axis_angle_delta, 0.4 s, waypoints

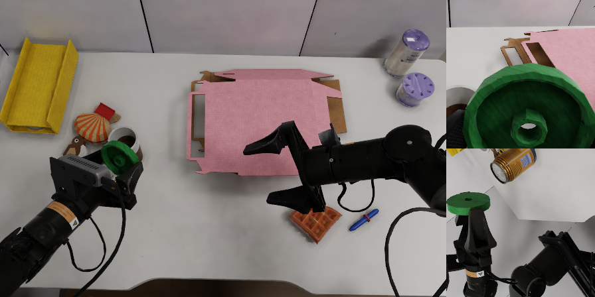R 234 -67 251, 5 84 -53, -57 -41 -71, 96. L 273 189 203, 81 -43 -41, -37 -90 22, 77. Camera 10 5 863, 40 -1 -91, 0 -100 1

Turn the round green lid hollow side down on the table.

right position: 0.1 1.0 1.3; rotation: 0.44 0.88 -0.18 10.1; gripper: 9.6
left position: -1.6 -4.3 3.4; rotation: -0.89 -0.26 -0.37 14.4; gripper: 6.6
